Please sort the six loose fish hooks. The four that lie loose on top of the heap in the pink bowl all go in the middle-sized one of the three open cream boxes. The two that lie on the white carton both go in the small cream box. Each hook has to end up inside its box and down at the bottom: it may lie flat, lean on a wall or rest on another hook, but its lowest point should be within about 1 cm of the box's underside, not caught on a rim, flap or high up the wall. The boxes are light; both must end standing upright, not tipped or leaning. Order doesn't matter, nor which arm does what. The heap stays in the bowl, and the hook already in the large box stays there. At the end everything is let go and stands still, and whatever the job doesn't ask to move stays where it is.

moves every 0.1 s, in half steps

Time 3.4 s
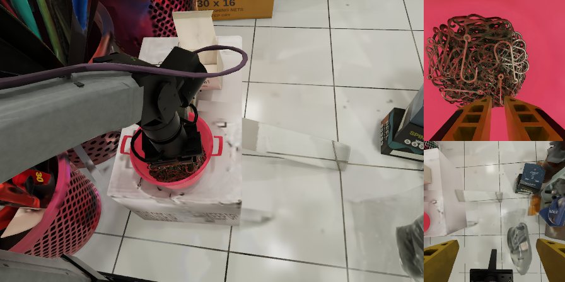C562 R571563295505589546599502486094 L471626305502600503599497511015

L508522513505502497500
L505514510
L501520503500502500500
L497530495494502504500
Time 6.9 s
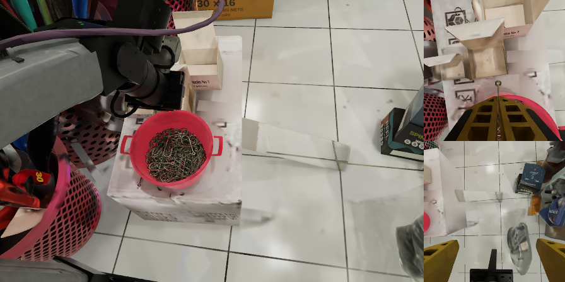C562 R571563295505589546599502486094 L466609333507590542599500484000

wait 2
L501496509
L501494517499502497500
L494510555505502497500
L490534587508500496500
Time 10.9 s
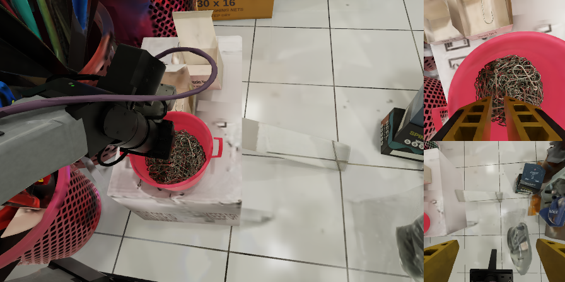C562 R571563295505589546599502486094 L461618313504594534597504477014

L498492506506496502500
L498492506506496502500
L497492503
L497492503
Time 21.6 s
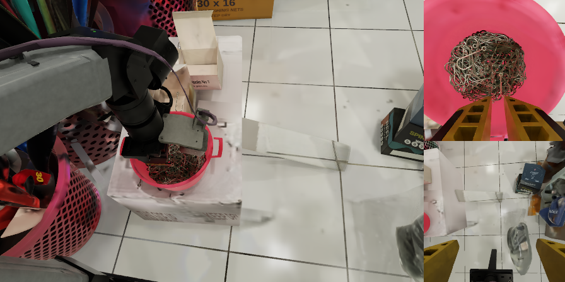C562 R571563295505589546599502486094 L462617307502600499493499400014

L497500497
L497500497
hold
hold
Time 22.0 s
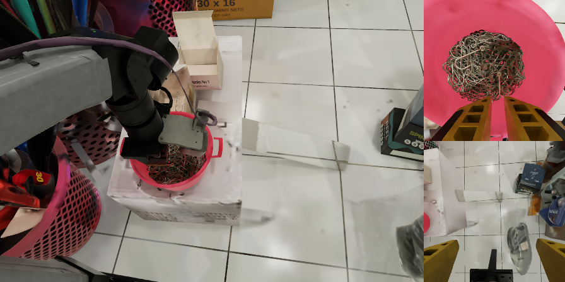C562 R571563295505589546599502486094 L462617306501600498493498400014

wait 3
L501510504503498499500
L503520509
L504540508504496499500
L504556508505496497500
L503556505503496499500
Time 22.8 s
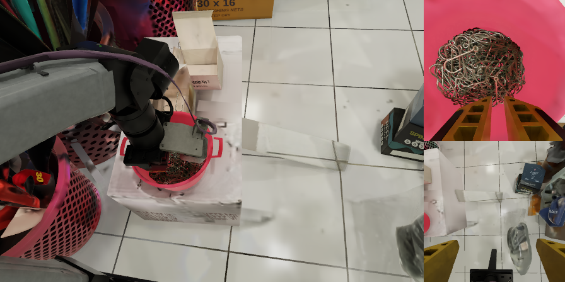C562 R571563295505589546599502486094 L462623304501600498494498400014

L504546506
L505534510502498501500
L504530508
L501536503495498503500
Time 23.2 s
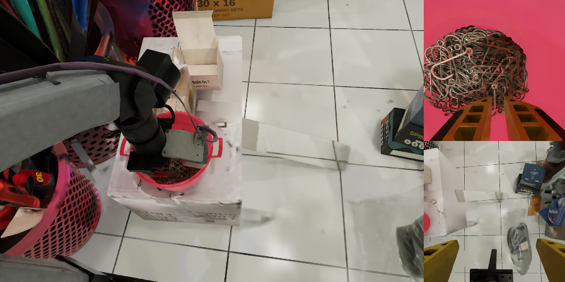C562 R571563295505589546599502486094 L462626304501600498495498400014

L499542497492498506500
L499536497492500506500
L499526497495500503500
L499526497
L499526497495500503500
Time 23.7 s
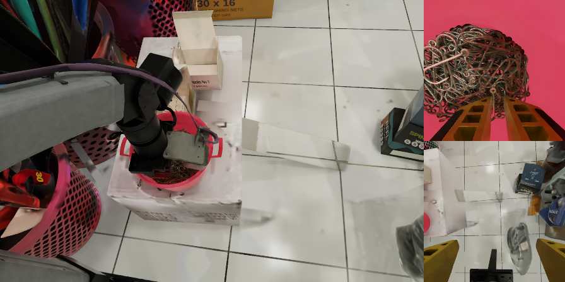C562 R571563295505589546599502486094 L461628304500600497495497400014

L498526499495500503486
L500526500495500503486
L497528489491500503500
L497530484488500504500
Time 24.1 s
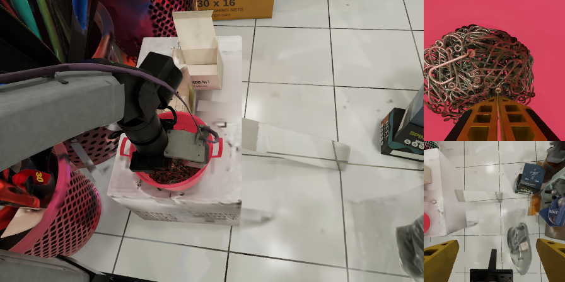C562 R571563295505589546599502486094 L462628305500600499495499400000

L499510491493500502500
L501490498498500499500
L501480492495500503500
L502470488490500505500
L520434523504498487500
L537400567521494467500
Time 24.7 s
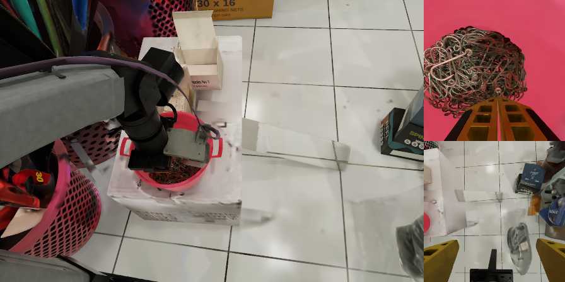C562 R571563295505589546599502486094 L463624305501600497495497400000

L533396597541484446500
L519402609554476434500
L503440573542480451500
L501474540525488470500
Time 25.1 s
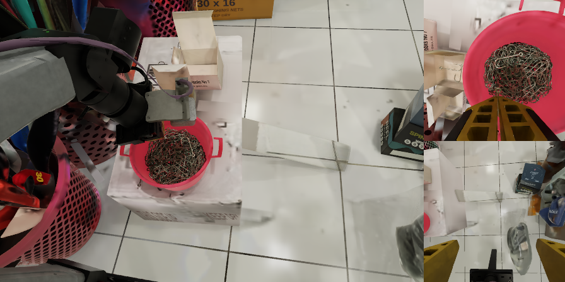C562 R571563295505589546599502486094 L462613317523596518511516402000

L509492518511498485500
L510494514508500490500
L510490514509500490500
L508488515509500492500
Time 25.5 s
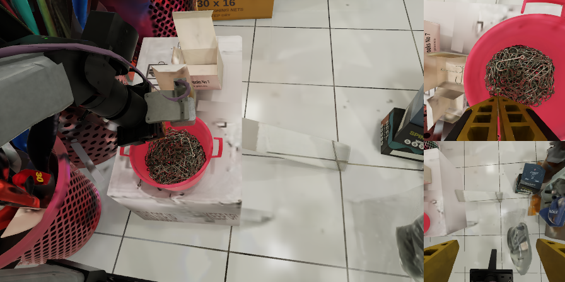C562 R571563295505589546599502486094 L463613317525595519511517402000

L508488513507500492500
L508486513507500492500
L506486513506500494500
L503488511506500496500
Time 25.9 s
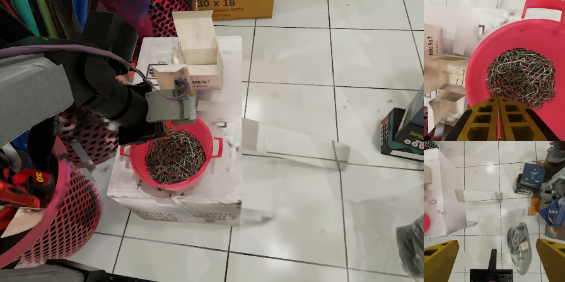C562 R571563295505589546599502486094 L464613318528594520511518402000

L501490509
L500492506
L501494504
L501494504
L499496504
L499496504
